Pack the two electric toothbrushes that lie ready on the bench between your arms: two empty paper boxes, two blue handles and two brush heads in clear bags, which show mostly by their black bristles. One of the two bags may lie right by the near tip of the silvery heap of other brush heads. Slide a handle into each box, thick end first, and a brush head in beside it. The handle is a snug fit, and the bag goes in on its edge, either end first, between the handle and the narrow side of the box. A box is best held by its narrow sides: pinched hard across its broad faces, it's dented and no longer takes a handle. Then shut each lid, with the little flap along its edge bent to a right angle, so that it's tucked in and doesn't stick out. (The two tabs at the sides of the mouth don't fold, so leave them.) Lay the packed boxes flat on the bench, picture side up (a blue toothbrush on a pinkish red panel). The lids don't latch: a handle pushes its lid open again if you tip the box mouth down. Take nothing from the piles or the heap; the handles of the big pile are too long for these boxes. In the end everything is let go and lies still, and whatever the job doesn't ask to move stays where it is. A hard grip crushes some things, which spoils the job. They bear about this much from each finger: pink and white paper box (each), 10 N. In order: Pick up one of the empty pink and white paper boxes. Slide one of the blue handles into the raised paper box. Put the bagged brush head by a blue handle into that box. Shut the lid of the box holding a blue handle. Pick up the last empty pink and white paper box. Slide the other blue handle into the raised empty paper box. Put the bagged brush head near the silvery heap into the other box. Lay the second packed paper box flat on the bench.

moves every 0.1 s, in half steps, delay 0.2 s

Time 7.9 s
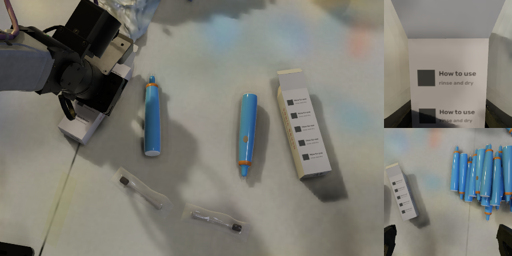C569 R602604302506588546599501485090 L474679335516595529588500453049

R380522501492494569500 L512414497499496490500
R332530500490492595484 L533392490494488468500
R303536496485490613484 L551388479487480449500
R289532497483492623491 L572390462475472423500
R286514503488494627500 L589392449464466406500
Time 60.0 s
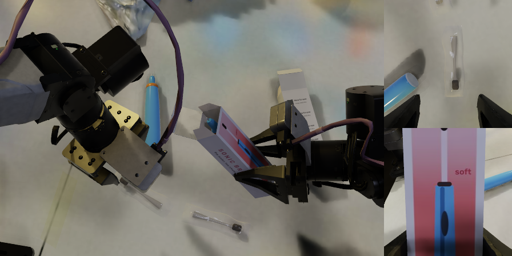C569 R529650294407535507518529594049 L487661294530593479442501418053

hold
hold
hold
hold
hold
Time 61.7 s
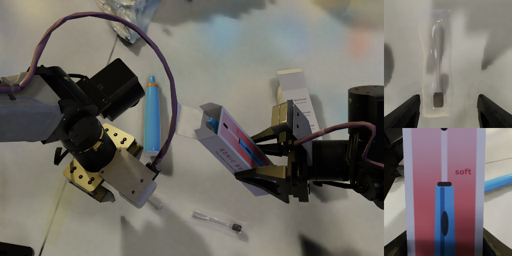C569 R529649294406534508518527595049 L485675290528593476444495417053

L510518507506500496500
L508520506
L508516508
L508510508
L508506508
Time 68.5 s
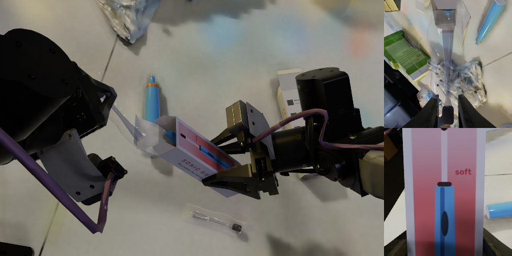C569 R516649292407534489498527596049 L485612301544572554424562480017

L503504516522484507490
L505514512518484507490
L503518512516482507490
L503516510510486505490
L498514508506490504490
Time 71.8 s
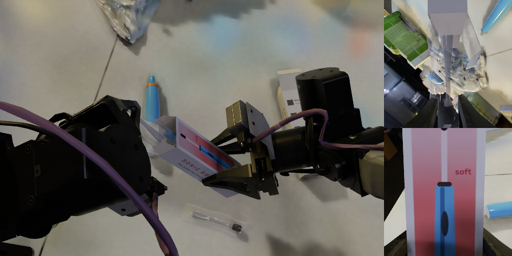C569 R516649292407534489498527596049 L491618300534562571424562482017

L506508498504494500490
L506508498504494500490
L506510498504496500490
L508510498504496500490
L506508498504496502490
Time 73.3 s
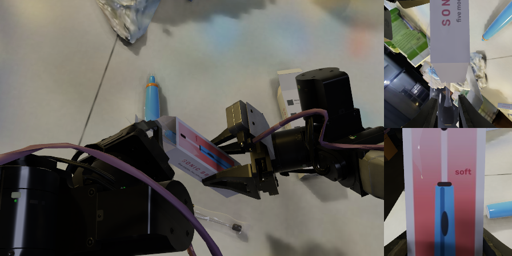C569 R516649292407534489498527596049 L498624296529558576424563482017

L506508500504494502490
L504502500504496502490
L500496502
L498494502
L498494502
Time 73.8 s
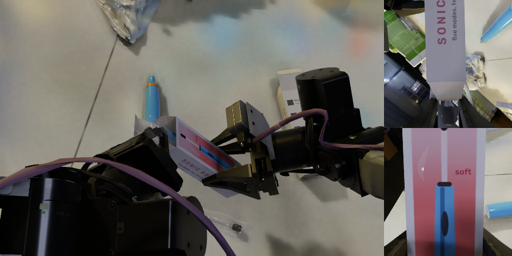C569 R516649292407534489498527596049 L499627295527557577424562481017

L498494502
L498494502
L498494502
L498496502
L500496502
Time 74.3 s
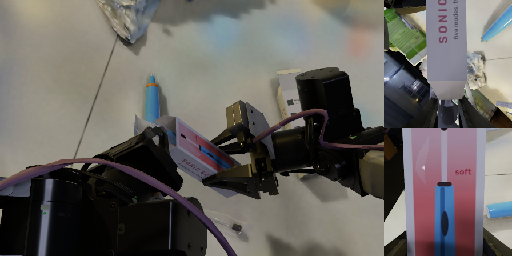C569 R516649292407534489498527596049 L499626296527557578424562481017

L500496500
L500496500500500500514
L498498500500500500513
L498498500500500500510
hold
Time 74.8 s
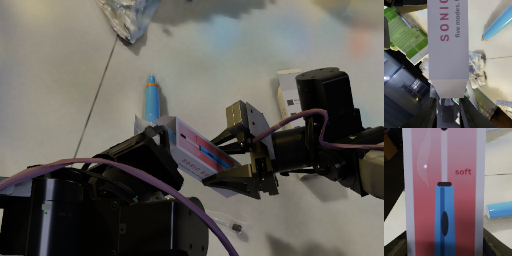C569 R516649292407534489498527596049 L499626296526556578424562481024

hold
hold
hold
hold
L498498500498502498500
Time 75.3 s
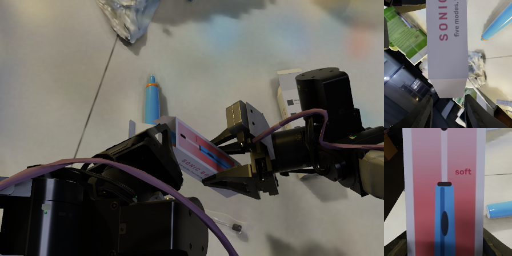C569 R516649292407534489498527596049 L499626296526556578424562481029

L496498500496504498500
L490496503488512497500
L484498503480520495500
L480502501470528494500
L480510497464534494500
L487516491462538496500
L495520484464540496500
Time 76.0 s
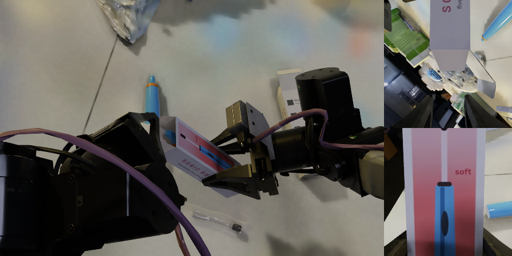C569 R516649292407534489498527596049 L495622298533561572426564480029

L501524478468540498500
L503524476470538498540
L501522478472536498540
L499520478472534498537
L501518478476530499517
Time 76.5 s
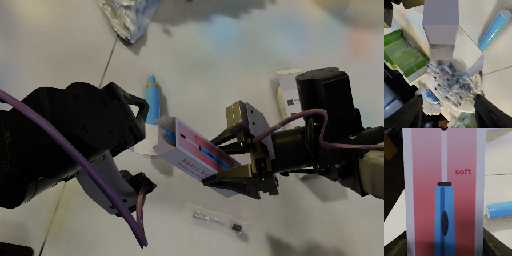C569 R516649292407534489498527596049 L491621300545570556426564478058

L503514476480528497509
L507510476484524497500
L509504479490518497500
L511504479492514496500
L511502483494512496500
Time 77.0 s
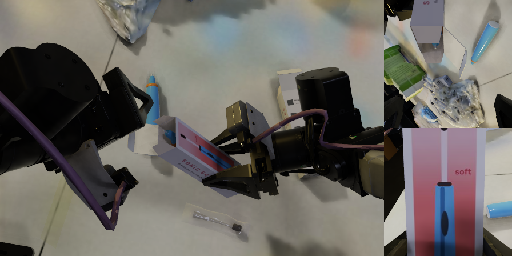C569 R516649292407534489498527596049 L489623300549575544424562479085

L509502487494510496500
L509500487496510496500
L507500490496508496500
L504500494
hold
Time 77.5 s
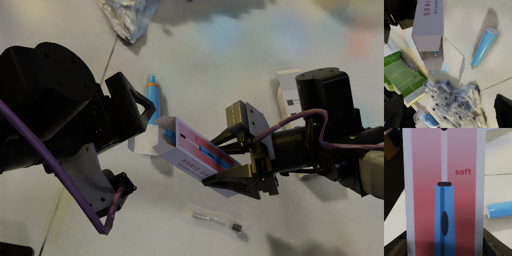C569 R516649292407534489498527596049 L489624298551576540424562481085

hold
hold
hold
hold
L508514504
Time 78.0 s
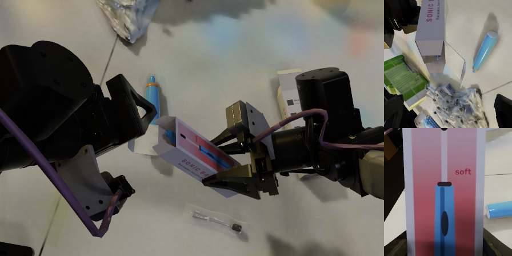C569 R516649292407534489498527596049 L490623297553576538424562481085

L516524505
L536542502
L552556499
L552552497
L542538501502494498500
L531504510504492496500
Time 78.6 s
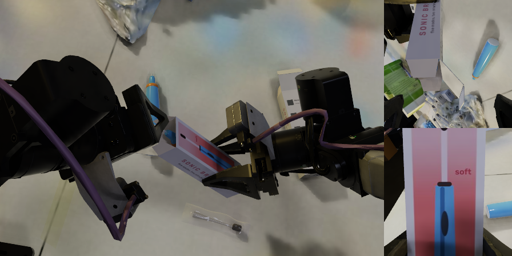C569 R516649292407534489498527596049 L494630296553577536423561482085

L523484515504492496500
L519464519504492498500
L523444521504494498500
L529440522504494498500
L529452518
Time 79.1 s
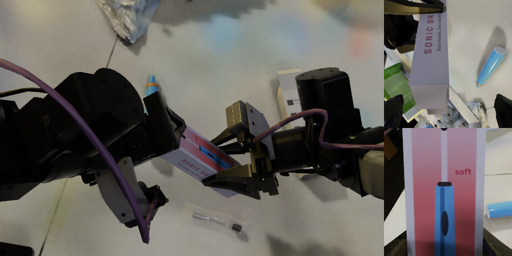C569 R516649292407534489498527596049 L500630297554576536424562482085

L537472516500496504500
L543482513498496506500
L541496512500494506500
L537504508
L524506507
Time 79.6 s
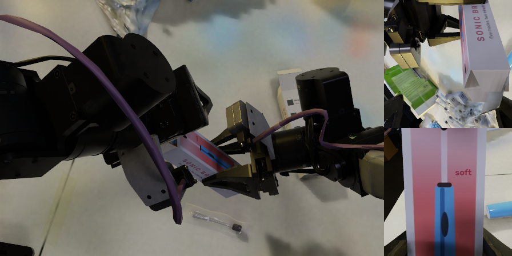C569 R516649292407534489498527596049 L507622300554576537424563482085

L518504507
L508490508502494496500
L502482506
L494478506502496496492
L486474505502496498492
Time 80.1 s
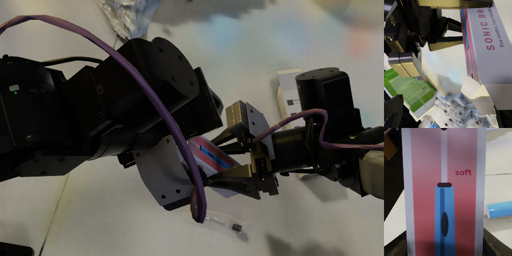C569 R516649292407534489498527596049 L510624300552577537423561482085

L472488498
L457508493
L463516492
L467530492
L478530493
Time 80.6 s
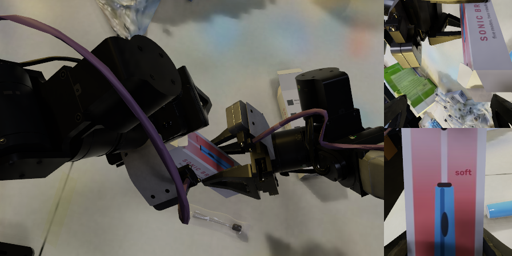C569 R516649292407534489498527596049 L506623300553576538424562481078

L484526495
L494520494
L504516496
L506520496
L506520496
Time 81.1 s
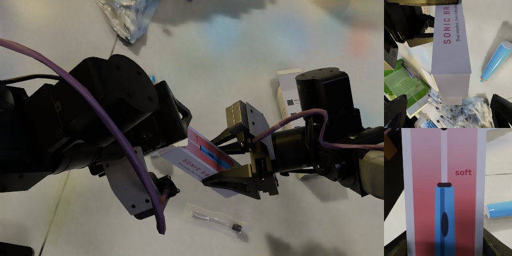C569 R516649292407534489498527596049 L501628298551577538423561481078

L506512498
L508510496
L508512496
L506514494
L504512496
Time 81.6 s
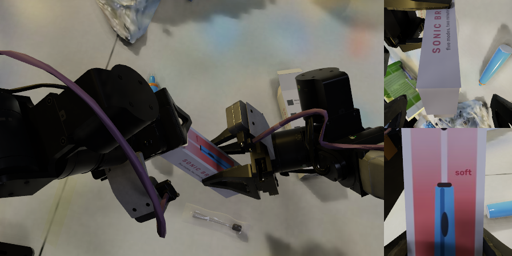C569 R516649292407534489498527596049 L501632298552577538423561481078

L504508498
L504502502
hold
hold
hold
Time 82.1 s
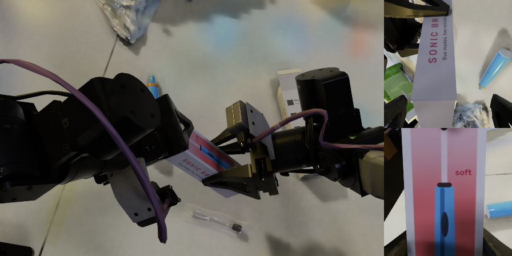C569 R516649292407534489498527596049 L502633297552577537423561482078

L500504500
L498504502
hold
hold
hold
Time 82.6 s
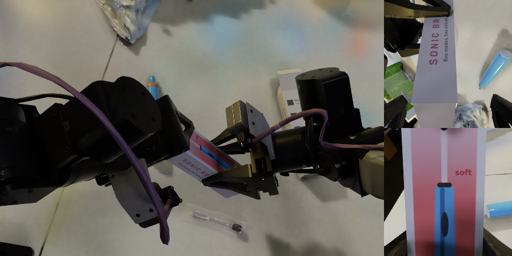C569 R516649292407534489498527596049 L502634297552576538424562481078

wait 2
L500504498
L500506496
L498508496500502502500
L500506496
L500506496
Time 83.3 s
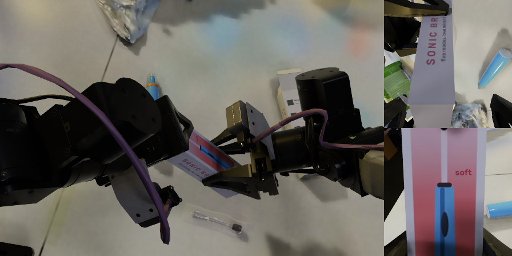C569 R516649292407534489498527596049 L502634297552576538424562481078

L500506496
L500508496
L498506494
L498506494
L496506494
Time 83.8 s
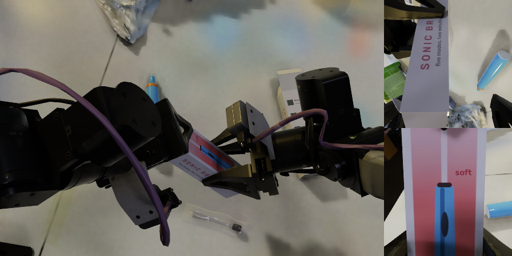C569 R516649292407534489498527596049 L502636297552576538424562481078

L496506496
L496506496
L498504496
L498504496
L498502494
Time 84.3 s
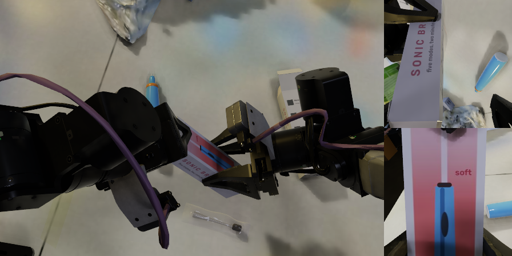C569 R516649292407534489498527596049 L502638296551577538423561481078

L498502494
L498504494
L496504494
L496504494
L496504494
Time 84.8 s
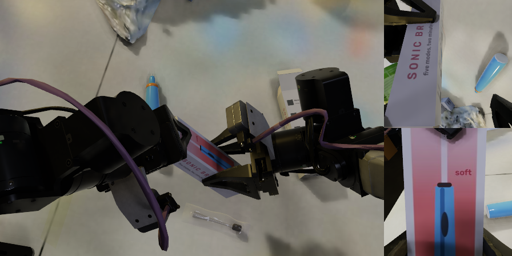C569 R516649292407534489498527596049 L502638296552576539424562481078

L496502494
L496502494
L494502494
L494502494
L494502496
L496504496
L496504498
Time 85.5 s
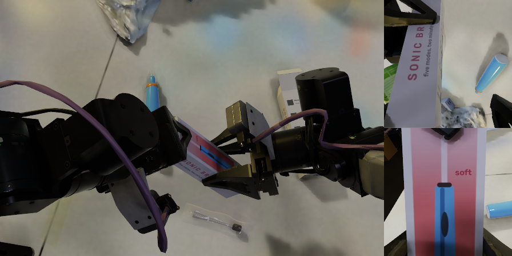C569 R516649292407534489498527596049 L502638296553576539424562482078

L496504498
L496504498
L496504498
L496504498
L496504498
L496504500
L496504500
L496504498
L498504500
L498504500
L498504500
L498504500
L498504500
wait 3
L510492503
L522482505
L535470510
L547456513
L523434513502500492500
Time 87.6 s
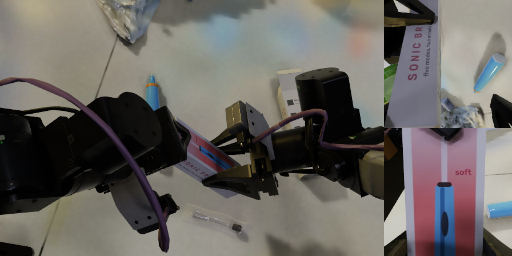C569 R516649291407534489498528596049 L502639296550578538422559481078

L493416512503500486500
L461406512503492486500
L445396511501488484500
R506506506498504494500 L463420520497468480500
R513514509495510486500 L482454527491450479500
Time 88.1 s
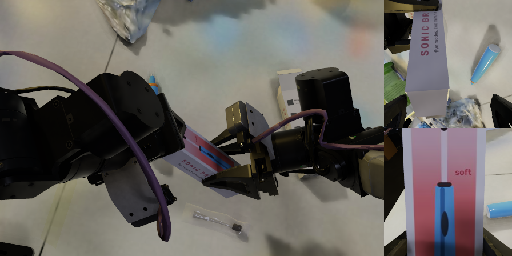C569 R516649292407534489498527596049 L498631297546580538420556478078

R529530518492524466500 L498498540483426479474
R544546529489536449500 L509514556478406475474
R560560538488552427500 L518518565478392469487
R571572546485562413500 L522514571480384465500
R579576545486570403500 L522510571480380463500
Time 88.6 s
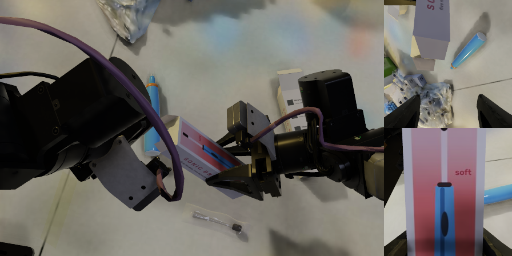C569 R519652293411546495511530595049 L491631301532584543434553446053

R583576543488574399500 L522512573480378461500
R582570537492572406500 L520516571480378463500
R582560537497568414500 L518522565478380465500
R572562532500556432500 L518526563476380467500
R560568526501544448500 L520528561474382468500
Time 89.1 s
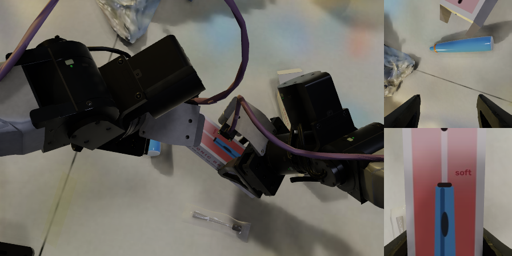C569 R529664298448584516555519581049 L492640311507590542492543410052

R545570519502530464500 L521532555472382470500
R531566516505518478500 L523536551470384470500
R521546513507512486500 L523540547468386474500
R515528513507508490500 L523542545466386474500
R509510515508506492500 L525542545466386476500
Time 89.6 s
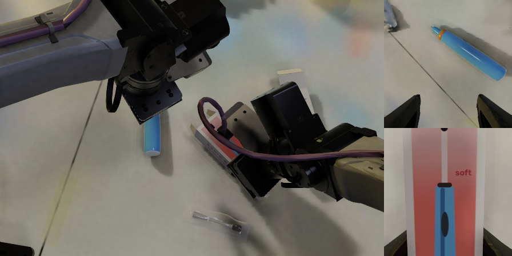C569 R536676300473594521572506569049 L492649322491597524559524423052

R509508511508504492500 L523542543465386478500
R512508507506504492500 L522538539467396482500
R512508505504504492500 L522534533469406484500
R512510503502504492500 L521524523475428487500
R508508502500502494500 L521516515481448491500
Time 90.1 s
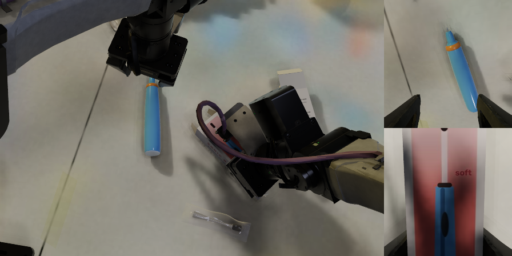C569 R536677302474593524573503568049 L493658332493600496597506476052

R504504500 L521508509492468492500
R504502498 L519504509496482494500
R504502498 L517502509500490494500
R504502498 L515502511502494496500
R502502498 L515504513504496496500
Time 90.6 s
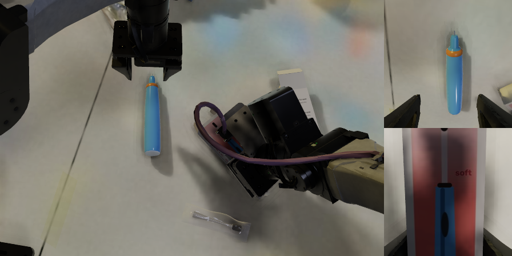C569 R537678302476594525574501567049 L494660333497599485600503502052

R502502498 L515504513504496496500
R502502498 L513504513504498496500
L511504511
L509502510
L506500508
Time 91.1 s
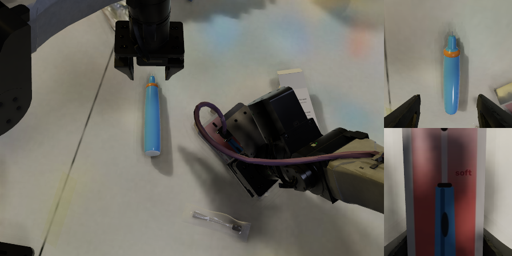C569 R537678302476594525574501567049 L495661333498599484600502504052

L504500504
hold
hold
hold
hold
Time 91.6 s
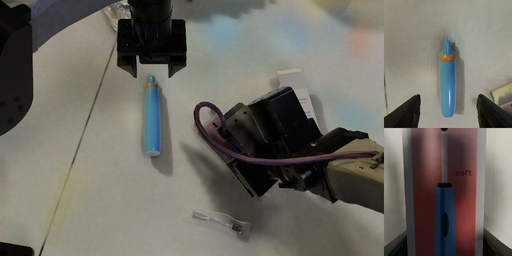C569 R537678302476594525574501567049 L496661335500599486600501504052

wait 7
R502502498500500500523
R502500500500500500523
R498498502502500500513
R498496502
R498496502
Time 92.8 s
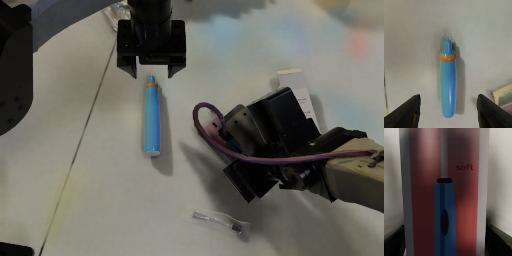C569 R537679301477595523574501567070 L496661334500599486600501504052

R496496502
R498486502
R498478500
R502452498
R504426496
R518414507504510504500
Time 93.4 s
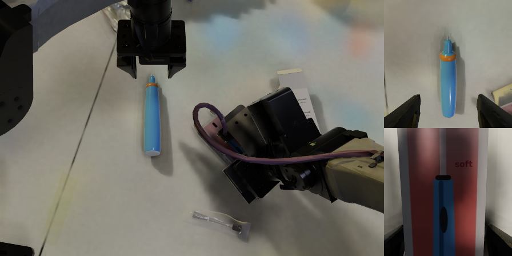C569 R538678301478595523574501567071 L496661334500599486600501504052

R531412520504518504500
R570434538500540502500
R601450552498558500500
R618458561498570498500
R616458565500572500500
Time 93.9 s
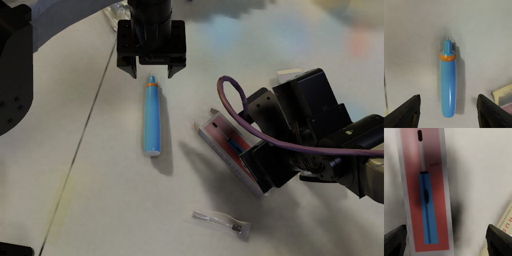C569 R545666304480594527582501557071 L496661334500599486600501504052

R585462555502556500500
R559472541502542502500
R529486520500522500500
R511490511500510500500
R503490510
